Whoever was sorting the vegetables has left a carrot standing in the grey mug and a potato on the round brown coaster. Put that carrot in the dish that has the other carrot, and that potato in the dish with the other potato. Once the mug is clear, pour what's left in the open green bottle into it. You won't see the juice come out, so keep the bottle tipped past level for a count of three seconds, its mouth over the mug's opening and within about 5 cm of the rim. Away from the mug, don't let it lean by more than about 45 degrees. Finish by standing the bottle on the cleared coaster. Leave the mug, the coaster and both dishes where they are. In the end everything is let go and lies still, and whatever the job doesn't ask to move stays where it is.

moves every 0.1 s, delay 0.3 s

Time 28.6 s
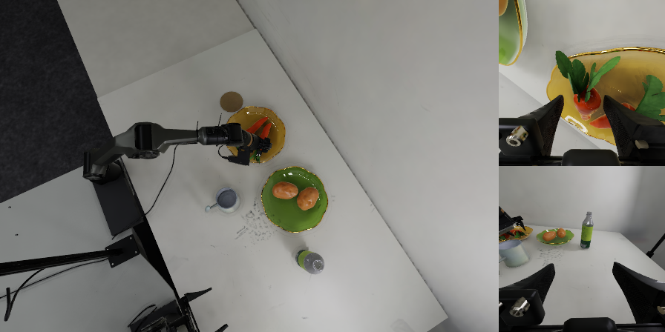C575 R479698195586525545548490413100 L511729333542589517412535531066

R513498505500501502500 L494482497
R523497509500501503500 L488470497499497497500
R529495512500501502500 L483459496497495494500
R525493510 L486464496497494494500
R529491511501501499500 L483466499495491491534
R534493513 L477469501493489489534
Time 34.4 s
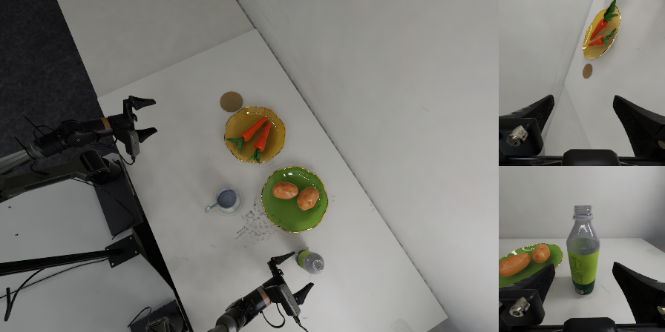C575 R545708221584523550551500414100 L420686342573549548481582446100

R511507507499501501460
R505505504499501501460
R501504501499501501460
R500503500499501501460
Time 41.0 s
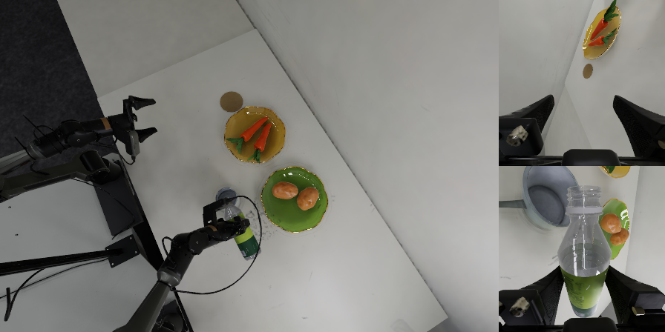C575 R494709254555581520575441529062 L420686342573549548481582446100

R512486500479494483490
R511486500481495484490
R510490498486497488490
R508493497491499492490
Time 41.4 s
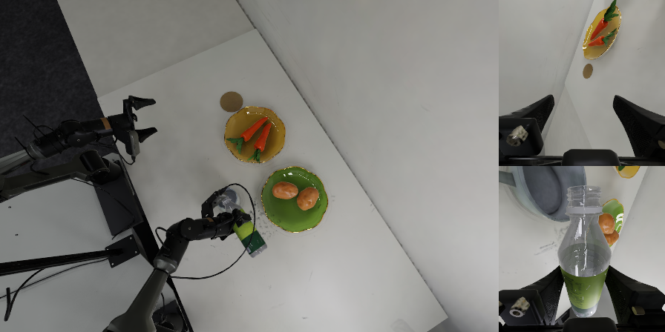C575 R496705256567574511561437549062 L420686342573549548481582446100

R507496496494501495490
R506497496495501496490
R506497496495501496490
R506497497496501496490
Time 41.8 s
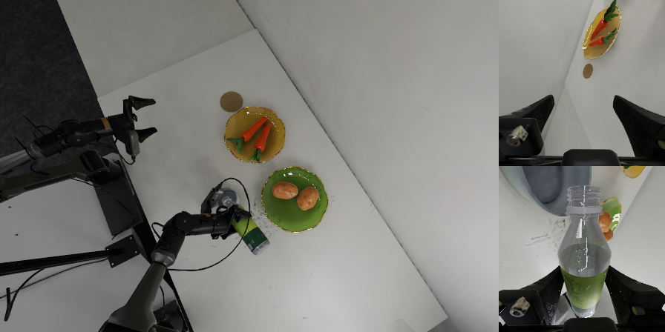C575 R498703257573568507553438558062 L420686342573549548481582446100

R505498497497501497490
R503498498
hold
hold
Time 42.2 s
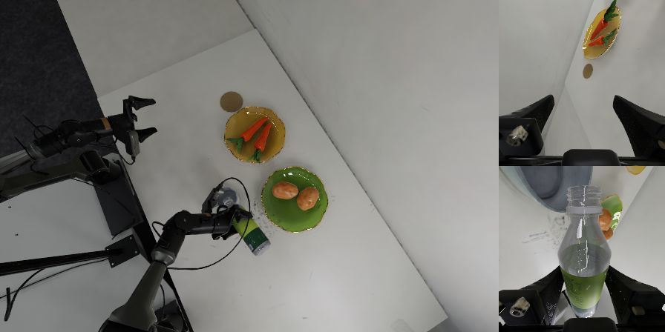C575 R498702257574567505552438560062 L420686342573549548481582446100

hold
hold
hold
hold
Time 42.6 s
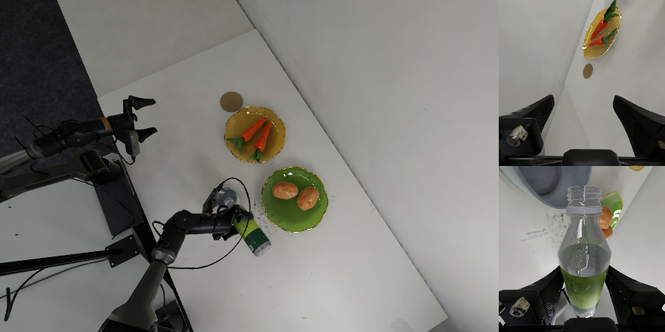C575 R499702256575566504551438560062 L420686342573549548481582446100

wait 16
R499503499503502503490
R498506498506503506490
R496511497511505510490
R494514495516507514490
R492515494519509516490
R490515494520509517490
R489514496520510517490
R488513498521510517490
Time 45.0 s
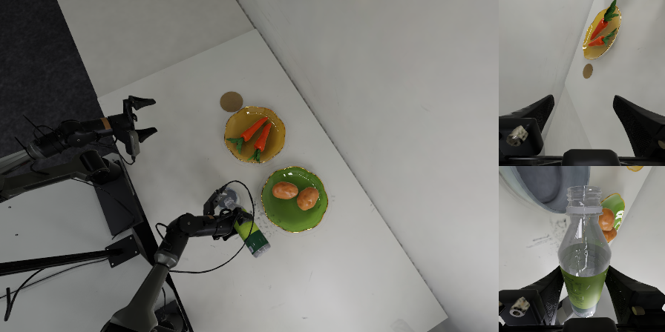C575 R498705255569572507559438552062 L420686342573549548481582446100

R487511500521510516490
R486510501522510516490
R485508502522510516490
R484507504522510516490
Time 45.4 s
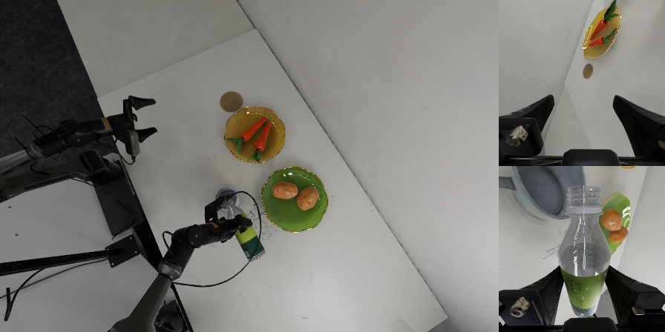C575 R496710253557581515574441533062 L420686342573549548481582446100

R484504506523510515490
R484502508523510514490
R484499510524510514490
R484497511524510514490
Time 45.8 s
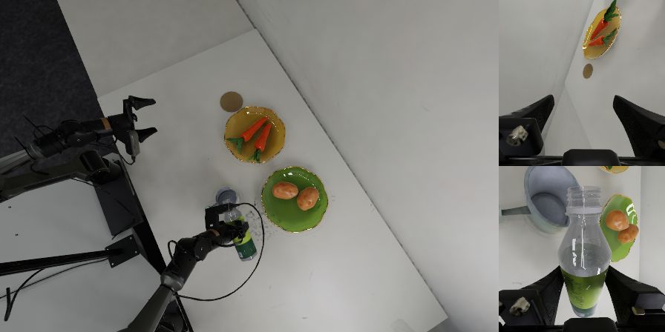C575 R492713253546585526585449514062 L420686342573549548481582446100

R485494513524511513490
R485492514525511513490
R485486516524510511490
R485482517524509511490
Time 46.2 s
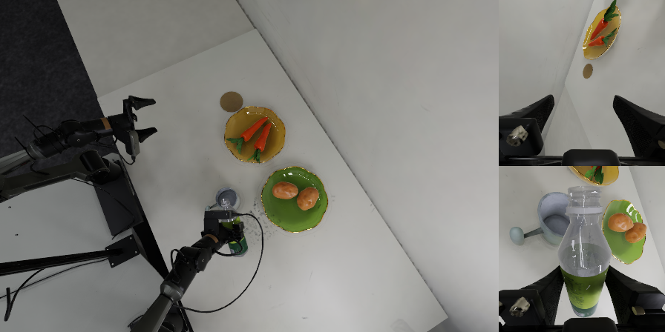C575 R487714255538583541592460495062 L420686342573549548481582446100

R482466520519507508490
R479453522515504506490
R476442527513501504490
R476437531513499503490
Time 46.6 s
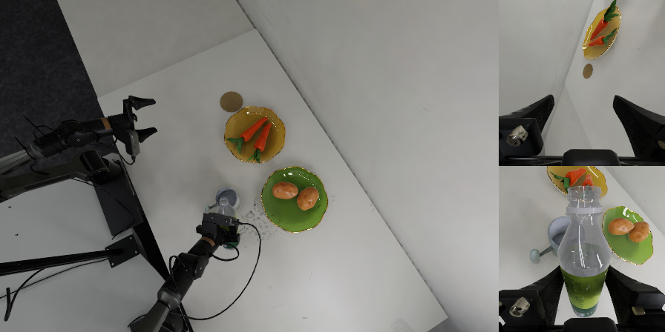C575 R483711259534577554594473479062 L420686342573549548481582446100

R476443540514497504490
R476449547516496504490
R480464549516496504490
R484480548515496504490
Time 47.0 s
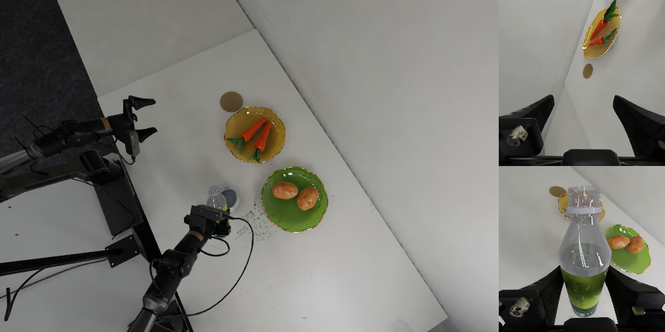C575 R476695268532571563595479476062 L420686342573549548481582446100

R487488548515496504490
R491490535512497503490
R492493536513496502490
R493496540515496502490
